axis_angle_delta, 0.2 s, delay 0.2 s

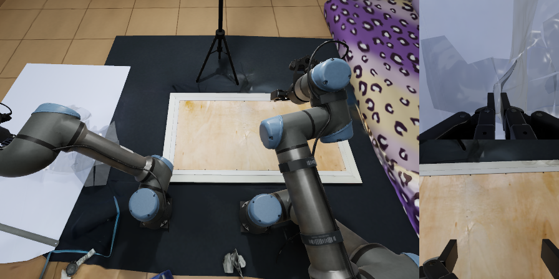R 369 -303 424, 47 0 -88, 0 -100 0, 88. L 272 897 124, 4 -26 -97, 14 -96 26, 8. Camera -137 -40 1051, 46 3 -89, 4 -100 -1

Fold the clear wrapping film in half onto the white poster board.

left position: -0.2 0.3 -0.5; rotation: -0.16 0.92 -0.36 0.2; gripper: 0.0
